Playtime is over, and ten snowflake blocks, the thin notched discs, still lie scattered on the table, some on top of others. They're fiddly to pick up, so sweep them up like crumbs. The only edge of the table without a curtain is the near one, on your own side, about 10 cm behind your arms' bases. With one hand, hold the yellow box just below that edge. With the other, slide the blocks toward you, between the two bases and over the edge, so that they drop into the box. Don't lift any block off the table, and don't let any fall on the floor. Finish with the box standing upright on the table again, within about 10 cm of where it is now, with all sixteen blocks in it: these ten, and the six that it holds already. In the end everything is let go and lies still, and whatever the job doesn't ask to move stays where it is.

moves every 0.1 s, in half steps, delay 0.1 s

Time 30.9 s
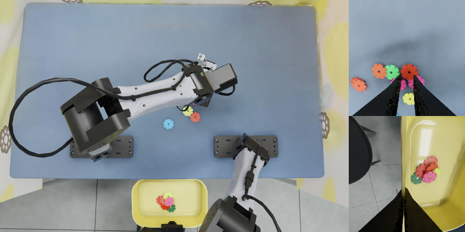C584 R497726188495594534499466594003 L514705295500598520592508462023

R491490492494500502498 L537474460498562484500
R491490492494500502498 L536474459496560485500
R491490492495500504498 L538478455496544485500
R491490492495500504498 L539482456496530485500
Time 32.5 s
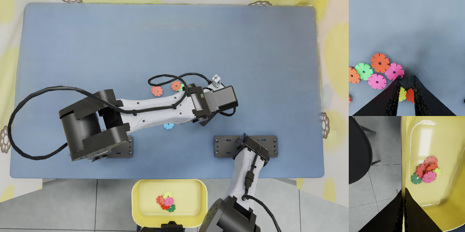C584 R497726188495594534499466594003 L519709284510598519573506432023

R493490491495500504498 L519510492493502491500
R491490492495500504498 L519510492494502492500
R493490491494500502498 L500500500500500500500
R493490491494500502498
R493490491495500504498
R491490492495500504498
R493490491495500504498
R491490492495500504498
R491490492495500504498
R491490492495500504498
R493490491495500504498
R493490491494500502498
R491490492494500502498
R491490492495500504498
R493490491495500504498
R493490491495500504498
R493490491495500504498
R493490491495500504498
R493490491495500504498
R493492491495500504498
R494494492
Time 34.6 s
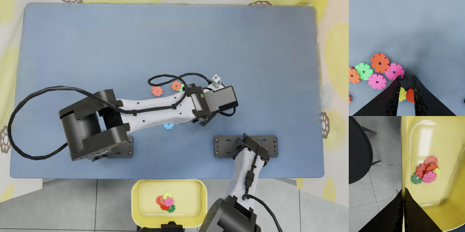C584 R497725188495594534499466594003 L519709284510598519573506432023

R495498494
R496500495
R496500495
R498500497
R498500497
R498500497
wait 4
L500508500
L500514500
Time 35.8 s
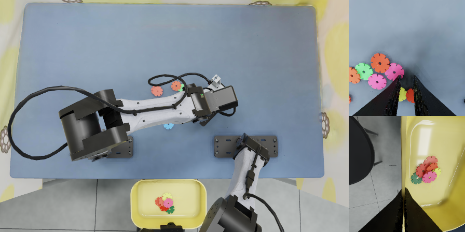C584 R496725187494594533500467595003 L519709284510598519573506432023

L481514482496494501500
L460514463493488501500
L441510442491474505500
L425508424492464512500
L420508421492456516500
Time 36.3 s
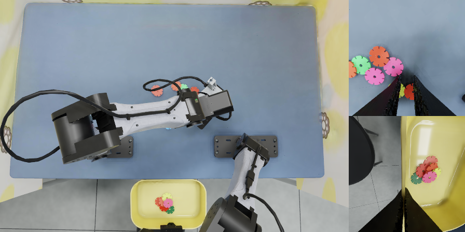C584 R496725187494594533500467595003 L517709280513597520577502437023

L414506420495450519500
L416508426496448521500
L420512431498446520500
L423514426499448518500
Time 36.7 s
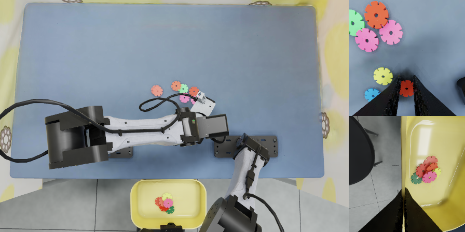C584 R496725187494594533500467595003 L512709269509597521589502454023

L422518414498452520500
L426514426496464521500
L425508424493474521500
L425504424492482522500
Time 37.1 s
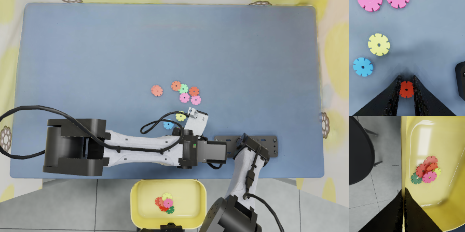C584 R496725187494594533500467595003 L510709258507597524596501470023

L426500413491488520500
L429502413491490520500
L435500414491490517500
L439498416492492516500
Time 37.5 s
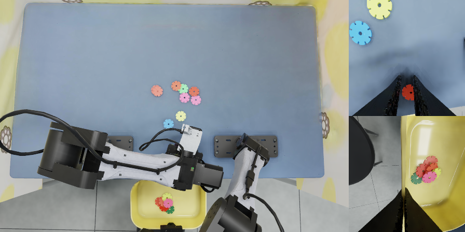C584 R496725187494594533500467595003 L506709245504597523596502473023

L444502419493492513500
L451500422494492512500
L459490425493490511500
L465476423495492509500
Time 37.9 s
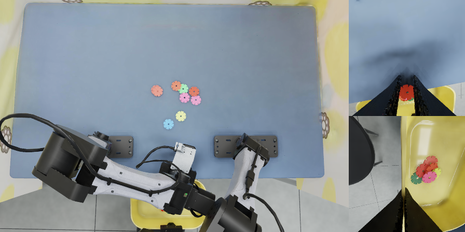C584 R496725187494594533500467595003 L501709232504598520596502473023

L472456458496492508500
L478438497498492504500
L474446541500492503500
L467454567500494500500
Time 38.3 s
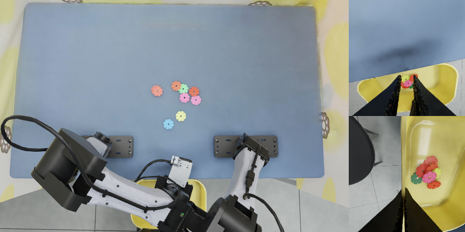C584 R496725187494594533500467595003 L498706224502599516597503474023

L462468584
L454482590504500505500
L460484588504496505500
L467484587504494505500
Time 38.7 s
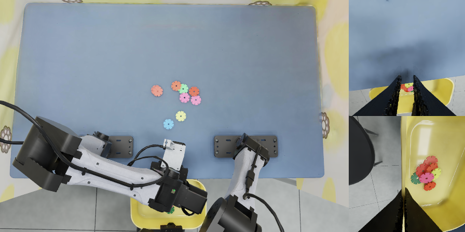C584 R496725187494594533500467595003 L495703235502599514598500481023

L470484588505492503500
L470486588507490505500
L470488588507490505500
L470486588508490504500
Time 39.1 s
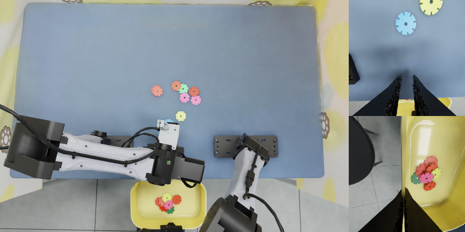C584 R496725187494594533500467595003 L493703248501599514600501492023

L468484589508492504500
L471484589508492504500
L474484590510492503500
L474486590510492503500
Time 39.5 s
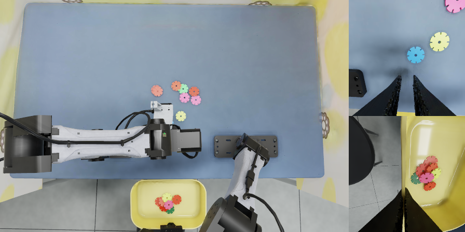C584 R496725187494594533500467595003 L490703262498599514600502504023

L475488588510492503500
L480486590511492501500
L484488592511492501500
L488486594513492500500
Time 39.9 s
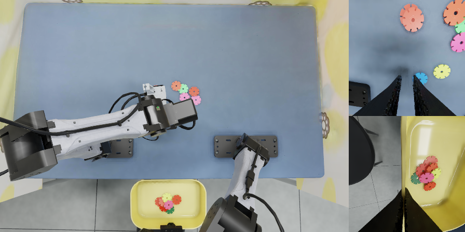C584 R496725187494594532500467595003 L486703274495599514599503515023

L493484597514492502500
L500480600514492499500
L502478603514492499500
L500480600514490499500
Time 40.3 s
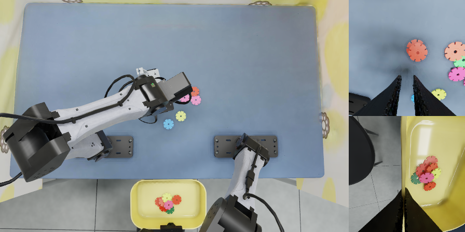C584 R496725187494594532500467595003 L483704286493599513597504525023

L500484577514496502500
L501486568514500502500
L500486564513504500500
L499486560513502500500
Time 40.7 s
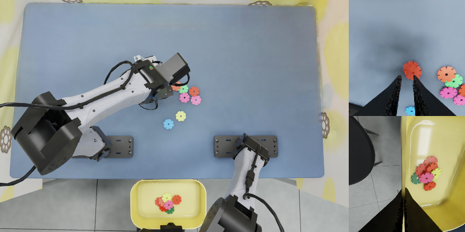C584 R496725187494594532500467595003 L483704295492599514595504530023

L500492558513504500500
L503496552511506501500
L502496547511506501500
L504500540513506500500
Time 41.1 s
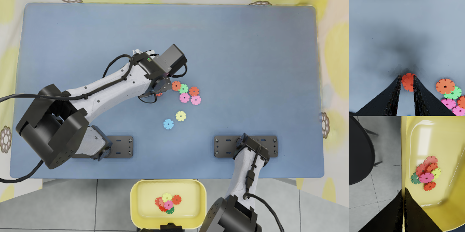C584 R496725187494594532500467595003 L482707300491599514595504531023

L506502533513504500500
L502502529511504501500
L497510522510502503500
L493514521508502504500
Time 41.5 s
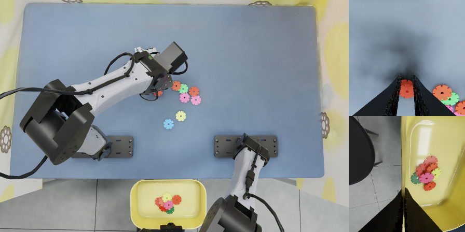C584 R496725187494594532500468595003 L483708302493599516595502530023

L491516517508502504500
L488514514507502505500
L489512511507502505500
L489508511507502505500
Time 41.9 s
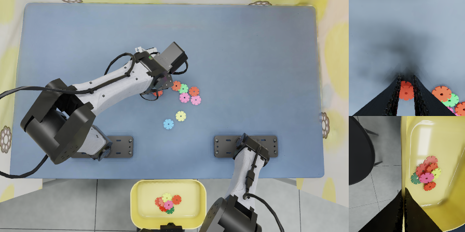C584 R496725187494594532500468595003 L483709303494599516596501529023

L490504510507502505500
L490504510507502505500
L490500510507502505500
L489496509507502505500
L489494509507502505500
L500500500500500500500
hold
L500498500
L500496500
L499494498
L498492501
L498492501
L498492501
L500492500
L500492500
L500492500
L498492501
L498492501
L500492500
L500492500
L500498500
L498506501
L497504474504502505500
L493504447505502509500
L494504421503504513500
L493502401497506512500
L486504399493504513500
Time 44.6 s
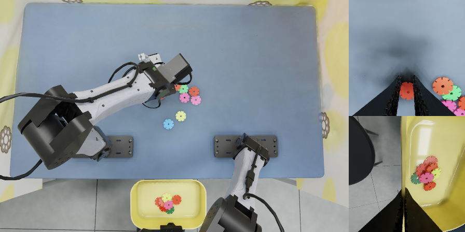C584 R496725187494594532500468595003 L486709298493597522596501526023

L478508392490504513500
L477506388491504515500
L473510399490504516500
L472508397490504516500
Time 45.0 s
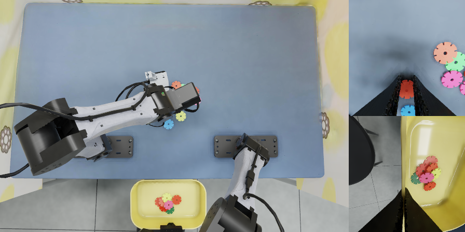C584 R496725187494594532500468595003 L489709284494597525598501520023

L471508396490504513500
L471506398488504514500
L469504397488504514500
L471502398488502514500
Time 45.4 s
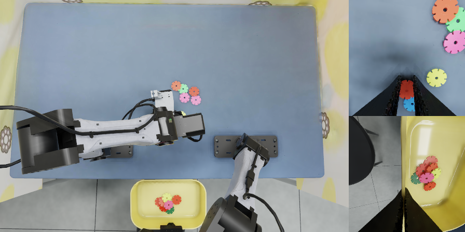C584 R496725187494594532500468595003 L492709272495596527599501513023

L471502406488502514500
L475498407489502511500
L478498408489502511500
L480494391489504511500
